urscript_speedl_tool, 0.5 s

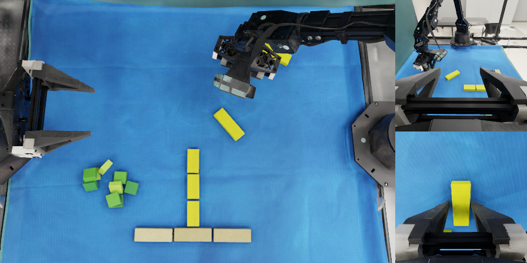R 128 788 347, 0 100 0, -93 0 36, 36. L -173 523 159, 99 10 0, 0 -1 -100, 68. Camera 801, 2 97 23, 100 -2 0

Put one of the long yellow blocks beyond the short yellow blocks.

speedl(in_tool([0.008, 0.004, -0.049, 0.01, 0.00, 0.01]), a=5) # right
rq_move(205) # right
speedl(in_tool([0.000, 0.000, 0.000, 0.00, 0.00, 0.00]), a=5) # left
rq_move(0) # left
